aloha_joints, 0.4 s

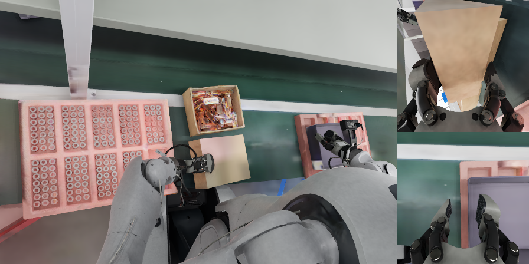R joints -149 -47 119 -140 -44 15 36, 262 -352 119, 64 4 -77, 5 -100 0, 45. L joints 114 -30 -72 -107 163 19 44, 173 172 65, 9 -88 -47, -5 47 -88, 78. Camera 149 546 873, 15 -41 -90, -6 -91 41
[1.985, -0.528, -1.259, -1.874, 2.848, 0.328, 0.768, 0.64, -2.593, -0.828, 2.076, -2.442, -0.762, 0.258, 0.637, 0.37]

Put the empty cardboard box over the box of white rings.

[1.982, -0.527, -1.254, -1.873, 2.847, 0.328, 0.767, 0.35, -2.593, -0.828, 2.076, -2.442, -0.762, 0.258, 0.637, 0.38]
